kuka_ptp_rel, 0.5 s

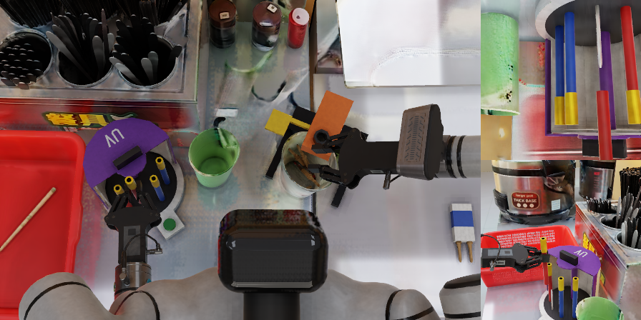R joints 17 38 -119 -120 -33 -37 101, 260 -86 293, 18 81 -55, 98 -22 0, 25. L joints 51 -98 160 111 -56 53 -130, 242 215 198, 98 7 -17, -7 100 0, 11. Camera -62 38 1220, 33 0 -95, -1 -100 0

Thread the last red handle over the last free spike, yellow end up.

R: GRIP(26.2)
L: PTP_REL {A1 1.04, A2 -3.76, A3 -3.38, A4 -1.86, A5 1.44, A6 -3.44, A7 -1.04}
L: GRIP(0.0)
